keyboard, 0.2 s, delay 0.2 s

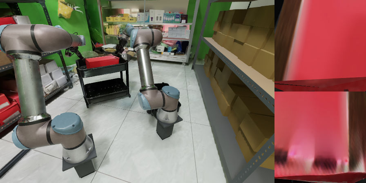R -219 356 1343, -49 86 -11, -54 -20 82, 36. L -513 355 1146, 29 86 41, 55 20 -81, 35. Camera 835, 0 53 85, 100 0 0

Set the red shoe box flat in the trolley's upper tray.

R> d3 r10 z34 L> a1 r10 s3 z35
